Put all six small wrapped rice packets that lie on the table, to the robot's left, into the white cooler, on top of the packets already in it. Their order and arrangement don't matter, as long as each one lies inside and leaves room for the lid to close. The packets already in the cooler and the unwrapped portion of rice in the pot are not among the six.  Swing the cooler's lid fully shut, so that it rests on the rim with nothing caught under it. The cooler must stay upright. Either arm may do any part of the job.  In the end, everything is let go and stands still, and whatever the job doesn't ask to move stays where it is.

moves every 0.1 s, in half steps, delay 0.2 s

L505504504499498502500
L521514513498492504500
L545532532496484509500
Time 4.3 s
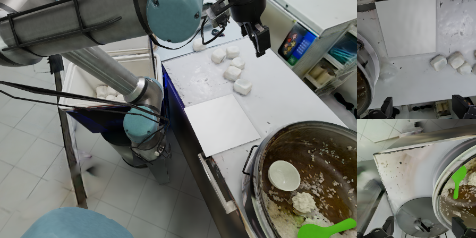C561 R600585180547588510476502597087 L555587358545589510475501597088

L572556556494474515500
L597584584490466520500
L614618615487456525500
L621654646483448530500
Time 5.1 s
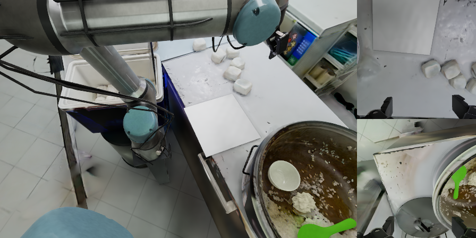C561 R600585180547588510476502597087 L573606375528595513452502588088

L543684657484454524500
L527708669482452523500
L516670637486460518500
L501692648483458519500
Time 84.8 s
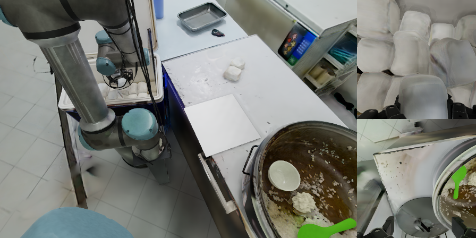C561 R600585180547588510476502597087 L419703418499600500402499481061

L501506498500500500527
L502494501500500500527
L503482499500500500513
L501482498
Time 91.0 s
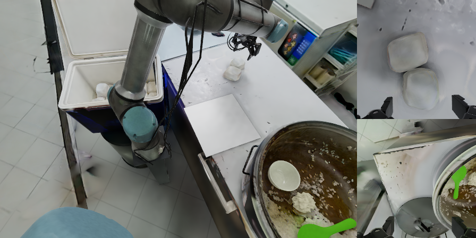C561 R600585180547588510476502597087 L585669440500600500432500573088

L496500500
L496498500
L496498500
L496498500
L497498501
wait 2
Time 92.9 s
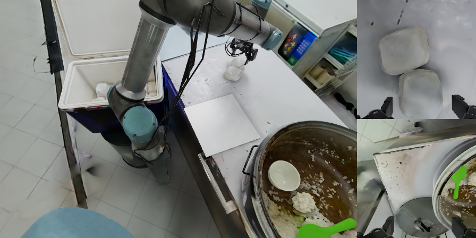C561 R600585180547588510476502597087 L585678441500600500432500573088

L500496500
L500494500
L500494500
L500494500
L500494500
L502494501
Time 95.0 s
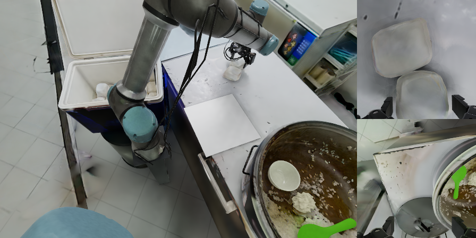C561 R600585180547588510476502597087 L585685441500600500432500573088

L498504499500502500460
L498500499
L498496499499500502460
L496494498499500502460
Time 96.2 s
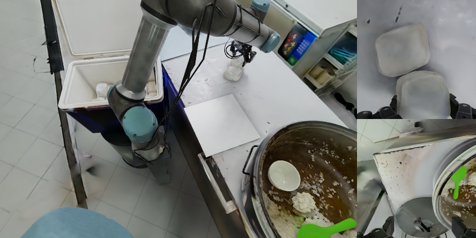C561 R600585180547588510476502597087 L584680441500600500433500574071

L500458500
L500470500
L500482500
L500490500
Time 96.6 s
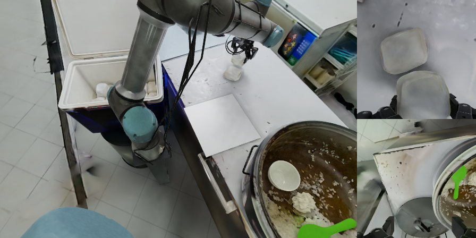C561 R600585180547588510476502597087 L584675441500600500433500574071

L500496500
hold
hold
hold
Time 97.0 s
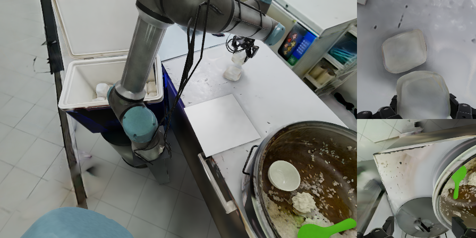C561 R600585180547588510476502597087 L584673441500600500433500574071

hold
L490498502
L468490510500504500490
L429478520500506500490
L381462530500510500490
L332448538499514502490
L284436540499520502490
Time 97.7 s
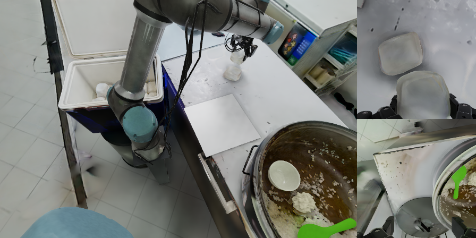C561 R600585180547588510476502597087 L581671442500600500433500575071

L241430533499524502490
L289446522500520500490
L265444508500520500490
L241444491500522500490
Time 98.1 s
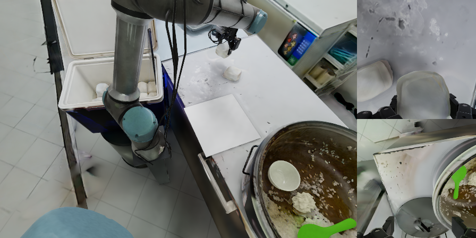C561 R600585180547588510476502597087 L558664447500600500439500579071

L291458486500518500490
L259456469500522500490
L237460444500526500490
L287470450500520500490
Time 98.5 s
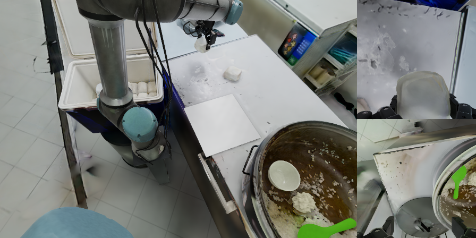C561 R600585180547588510476502597087 L529657448500600500446500584071

L264474427499524502490
L252480403497526501490
L303486417497520501490
L290492395500522500490
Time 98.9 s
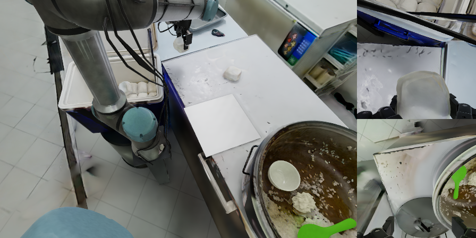C561 R600585180547588510476502597087 L501653442500600501454500589071

L293500374500524500490
L287506352500526500490
L336508379500522500490
L346516371500522500490
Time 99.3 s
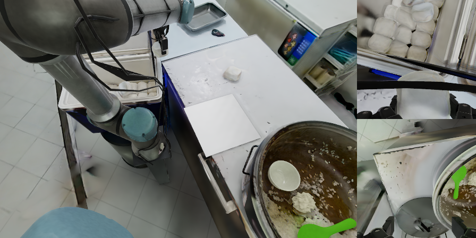C561 R600585180547588510476502597087 L475651429500600500463500593071

L363520371498520499490
L371526368498520499490
L387528372498518499490
L408526388500516500490
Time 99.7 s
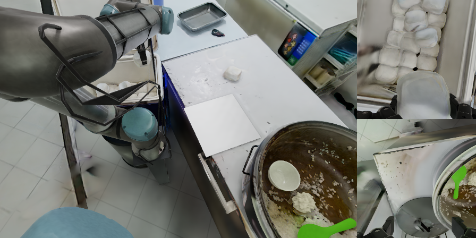C561 R600585180547588510476502597087 L455652414500600501472500596071

L434522414500512500490
L459516444500508500490
L477510467
L488506482
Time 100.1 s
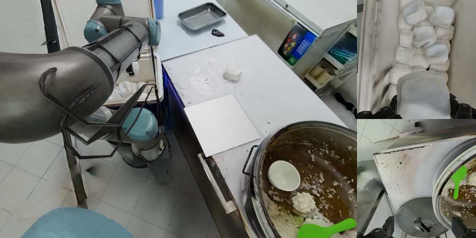C561 R600585180547588510476502597087 L443655400500600500479500598071

L495504491
L498504495
L499502497
hold
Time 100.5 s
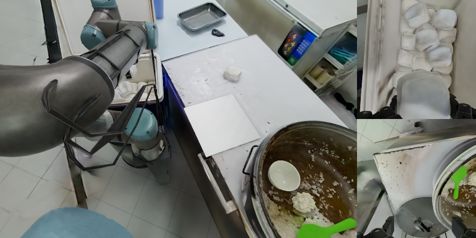C561 R600585180547588510476502597087 L441655398500600501480500598071

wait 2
L500508504
L503524519
L508552538
L512582559
L517614572
L522640581
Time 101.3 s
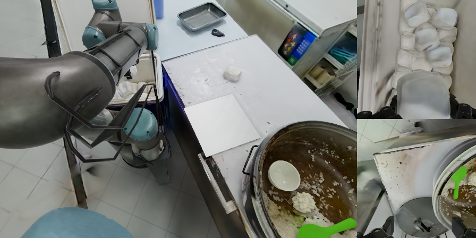C561 R600585180547588510476502597087 L441659399500600500480500598071

L524660577
L523670568
L523668553
L521656539
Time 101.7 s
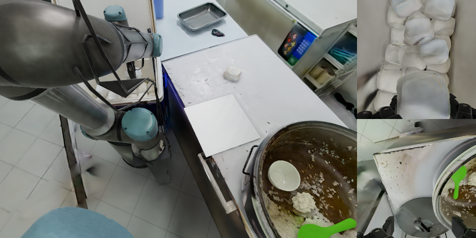C561 R600585180547588510476502597087 L443672407500600500480500598071

L516634524
L511602515
L508566508
L505538504
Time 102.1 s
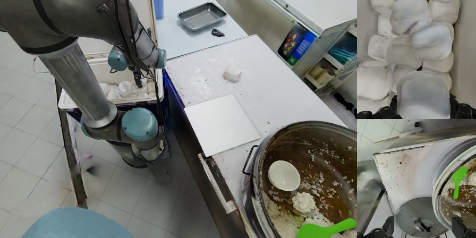C561 R600585180547588510476502597087 L446693414500600500480500598071

L503520503
L503508503
L503504503
hold
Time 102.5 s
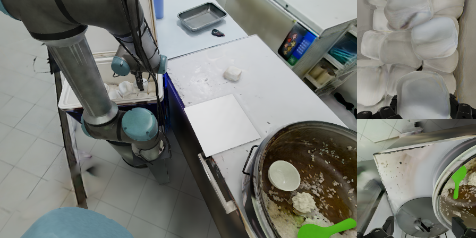C561 R600585180547588510476502597087 L446699414500600500480500598071

hold
hold
hold
L500502500
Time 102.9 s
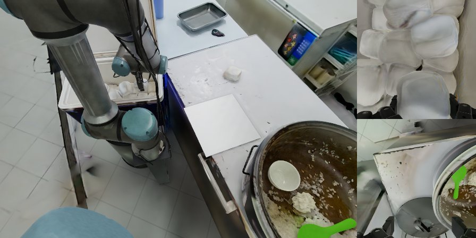C561 R600585180547588510476502597087 L447700415500600500480500598071

L500508500
L500512500
L500514500
L499516497
L499516497
L499514497
L499512497499500502517
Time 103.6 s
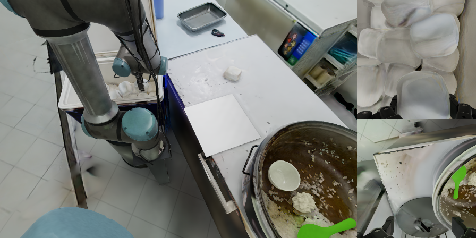C561 R600585180547588510476502597087 L447701415500600500480500598071

L499510497499500502517
L499508497499500502517
L498506499500500500517
L498494499500500500517
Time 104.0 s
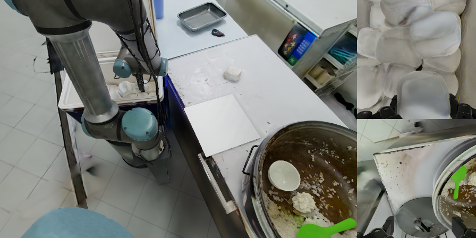C561 R600585180547588510476502597087 L447703415500600500480500598071

L498482499
L499482497
L498484499
L498490499
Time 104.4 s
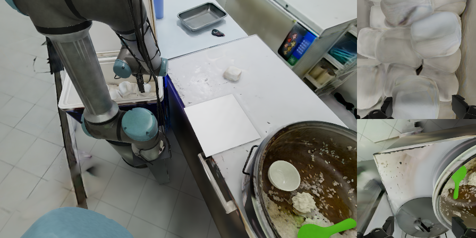C561 R600585180547588510476502597087 L447702415500600500480500598088

L498494499
hold
hold
hold
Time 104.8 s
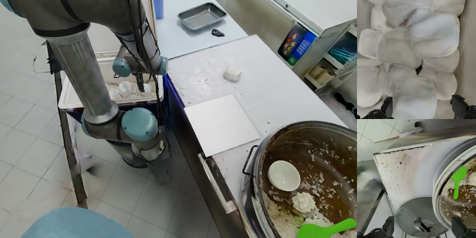C561 R600585180547588510476502597087 L447701415500600500480500598088

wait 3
L502492501
L503466503
L504428506
L506382502
L505342493
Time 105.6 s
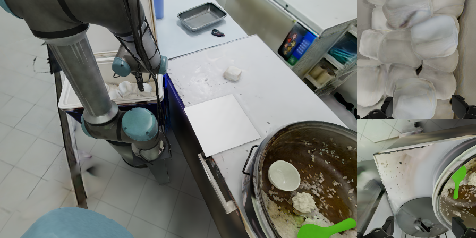C561 R600585180547588510476502597087 L446699415500600500480500598088

L503312477
L499298461
L497302445
L496324438
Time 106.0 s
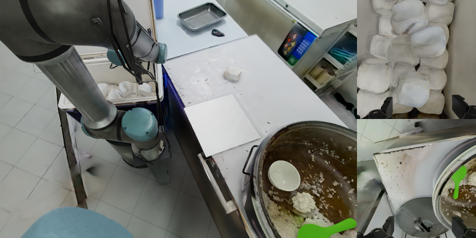C561 R600585180547588510476502597087 L447682414500600500480500598088

L495364444
L498410458
L500448474
L501474487
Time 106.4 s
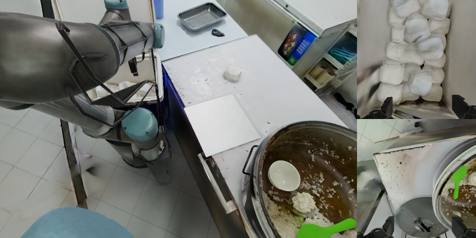C561 R600585180547588510476502597087 L446661408500600500480500598088

L500488494
L501494498
hold
hold
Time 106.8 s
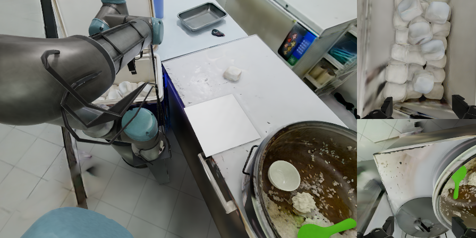C561 R600585180547588510476502597087 L446656405500600500480500598088

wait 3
L512500512500502500500
L546498541500510500500
L600494581500520500500
L670492621500534500500
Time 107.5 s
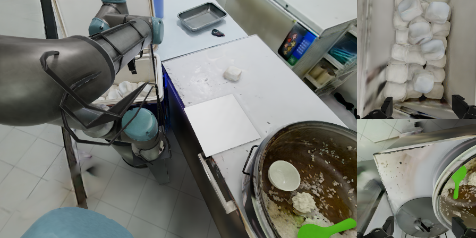C561 R600585180547588510476502597087 L447656406500600500481500598088

L751496651500546500500
L718498622500540500500
L780508619500546500500
L713508581500534500500
